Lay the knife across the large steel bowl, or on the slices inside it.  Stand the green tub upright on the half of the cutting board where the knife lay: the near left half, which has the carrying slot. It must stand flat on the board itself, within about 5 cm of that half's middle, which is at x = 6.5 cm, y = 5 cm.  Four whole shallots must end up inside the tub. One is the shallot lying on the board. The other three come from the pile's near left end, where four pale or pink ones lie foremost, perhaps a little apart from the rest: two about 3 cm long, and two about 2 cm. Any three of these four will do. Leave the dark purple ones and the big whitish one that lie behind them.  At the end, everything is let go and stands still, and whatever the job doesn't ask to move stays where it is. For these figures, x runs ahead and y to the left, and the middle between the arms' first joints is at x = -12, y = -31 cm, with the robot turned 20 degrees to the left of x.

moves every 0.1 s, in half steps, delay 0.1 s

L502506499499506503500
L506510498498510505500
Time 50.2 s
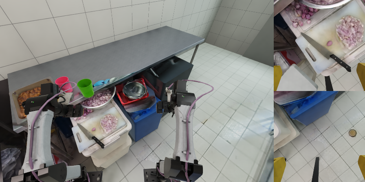C546 R546645353498589545600501502094 L409643348496589545600503504094

L511522494495522510494
L516530490493534515494
L519536487492542520494
L521536487493548523500
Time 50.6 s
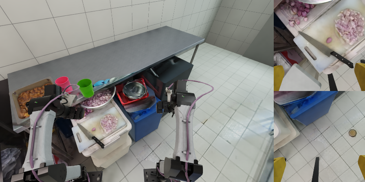C546 R546645353498589545600501502094 L411648347497591541600506494088

L521536487494550525495
L519536487494552525500
L517536488494552525495
L515536489494552525500
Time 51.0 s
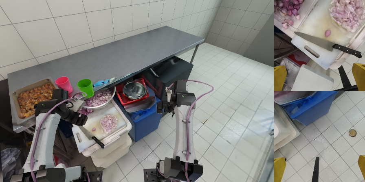C546 R546645353498589545600501502094 L415656344498593537594514470082

L517536488492552526500
L517536488492552526500
L517538488492552526494
L516538486494550525494
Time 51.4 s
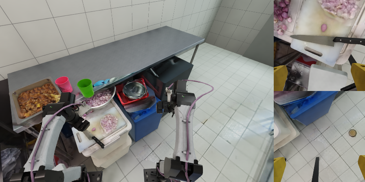C546 R546645353498589545600501502094 L419663342496595532581521446079

L516538486494550525494
L514538487493550523500
L515538489491550524500
L515538489491550524500
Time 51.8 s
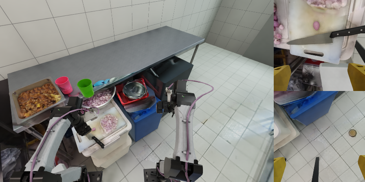C546 R546645353498589545600501502094 L423671339494596528562526426072

L517538488491552524494
L514538487491550524494
L514538487491550524494
L514538487491550524500
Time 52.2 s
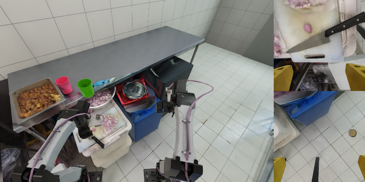C546 R546645353498589545600501502094 L427678337490597524538526411066

L514538487491550524500
L512540485491550524500
L513540487491550524494
L513540487489550525494
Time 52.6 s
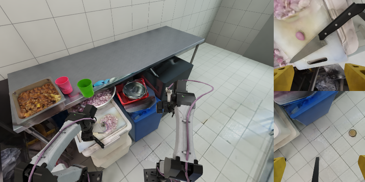C546 R546645353498589545600501502094 L430686334486596522512524404062

L513538487489550525494
L513542487488548525500
L512546485488548525495
L512546485486548526500
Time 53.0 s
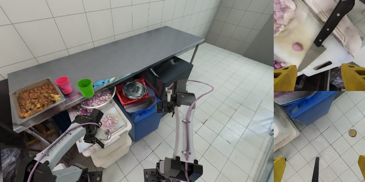C546 R546645353498589545600501502094 L433692332481596522484519403054

L511542488488548525500
L509538489489544523500
L505530490490536520500
L503524490491530518500
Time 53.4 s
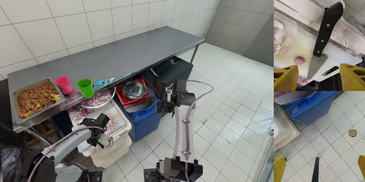C546 R546645353498589545600501502094 L436699330477595522461512409052

L501520491493526515500
L500520487493522515500
L497520486490520514500
L496516489492516513500
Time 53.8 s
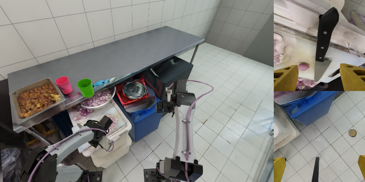C546 R546645353498589545600501502094 L437702330475594524449508414052

L496516489492516513500
L497518486492518513500
L495514487491514511500
L492510488492508509500
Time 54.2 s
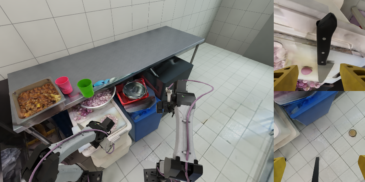C546 R546645353498589545600501502094 L438705329473593525443505418052

L490504491494504506500
L490504489494504506500
L489504487494504506500
L489504487494502506500
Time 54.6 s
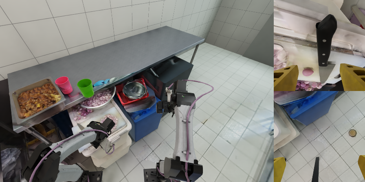C546 R546645353498589545600501502094 L438705329473593525441504420052

L489502487494502506500
L492500490496500506500
L495500491495500504500
L496502493
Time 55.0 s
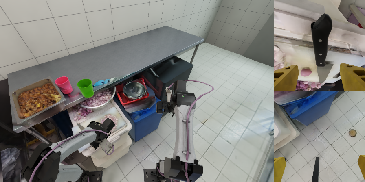C546 R546645353498589545600501502094 L437705328471593524440502420052

hold
hold
hold
hold
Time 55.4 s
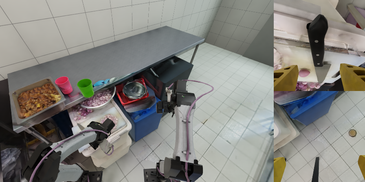C546 R546645353498589545600501502094 L437705328470593522440500420052

L499506503
L498512505
L492526509
L488538515
L486544522
L488544527505500496500
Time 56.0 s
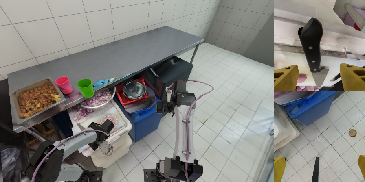C546 R546645353498589545600501502094 L434710327469593520440497420052

L495534529507502496500
L499524528509502495500
L504512524509502495500
L505506520507502496500
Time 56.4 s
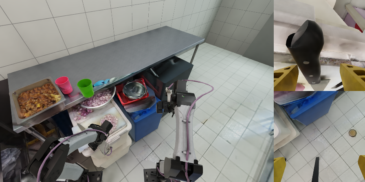C546 R546645353498589545600501502094 L432715329469593520440497420052

L505502513505500496500
L503502509
L503502508503500497460
L503502508503500497460
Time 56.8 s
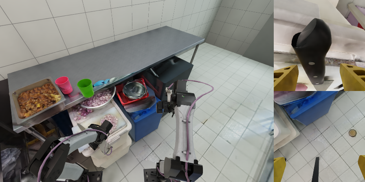C546 R546645353498589545600501502094 L433716330470593522439499421042

L502502506503500497467
L501502504501498497477
L501502504501498497477
L503502503501500497477
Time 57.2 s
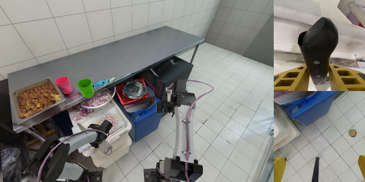C546 R546645353498589545600501502094 L433716330470593522439499421023

L503488501
L503474501
L504442507504494501490
L508410512504490501490
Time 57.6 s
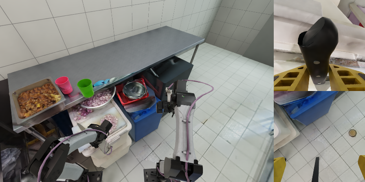C546 R546645353498589545600501502094 L433715330470593522439499420023

L516384528511478501490
L520376533511466501490
L519378531509456501490
L518384528505448502490
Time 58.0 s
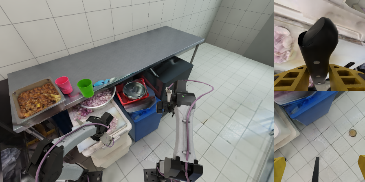C546 R546645353498589545600501502094 L437699337472593524448507415023

L520400533506450504490
L524410540506454504490
L527440548506466506490
L529462554507478508490
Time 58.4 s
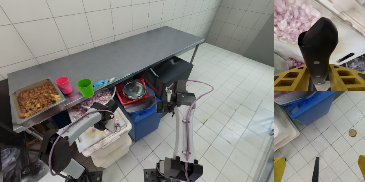C546 R546645353498589545600501502094 L444685348470593521468511406023

L526476550505486509490
L520486559506492506490
L516492571508494504490
L507492557508496504490
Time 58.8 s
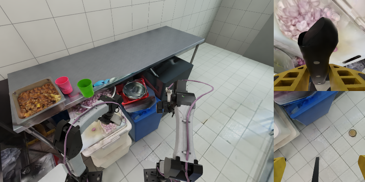C546 R546645353498589545600501502094 L450685357468593519474511404023

L490494563506498504490
L472494567506500504490
L457490578508504504490
L451488580508508504490
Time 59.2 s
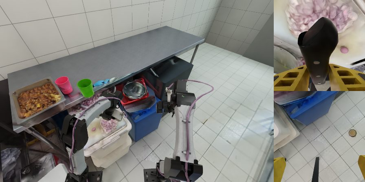C546 R546645353498589545600501502094 L448687366468593519477512403023

L449482579505510502490
L451480580505512502490
L453482579505512502490
L457484572505512502490
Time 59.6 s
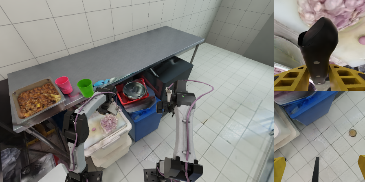C546 R546645353498589545600501502094 L439688378468593520476512404023

L471484552503510503490
L476484546505510502490
L481484543505510502490
L481484543504508501490
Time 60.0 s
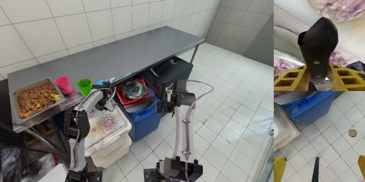C546 R546645353498589545600501502094 L433688386468592521472512405023

L481486538503506501490
L483490531
L489496523
L490496520
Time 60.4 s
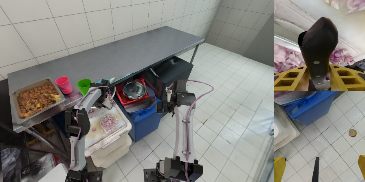C546 R546645353498589545600501502094 L429688391469592523470513405023

L492496520
L492498520
L493500515
L494502515
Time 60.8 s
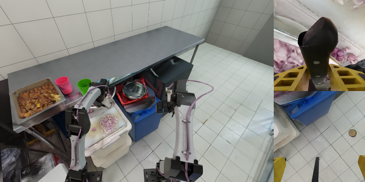C546 R546645353498589545600501502094 L428688393469592523470513406023

L497502510
L499502509
L500502506
L500502506
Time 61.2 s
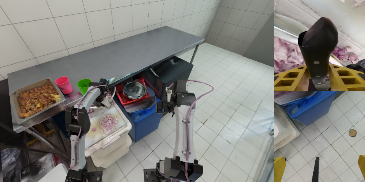C546 R546645353498589545600501502094 L427688394469592523469513406023

L500502506
L500502506
L500502506
L501502504
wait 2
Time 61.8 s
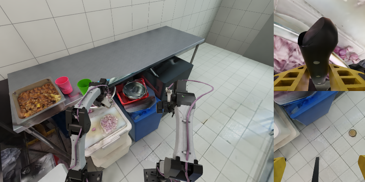C546 R546645353498589545600501502094 L427688395468592524469513406023

hold
L500500500500500500517
L500500500500500500517
L500500500500500500515
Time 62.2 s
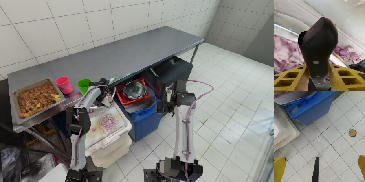C546 R546645353498589545600501502094 L427688395468592523469513406031

L500496500
L500492500
L500492500
L500492500
L501492497
L506480494
L513466487
L523440480504498499500
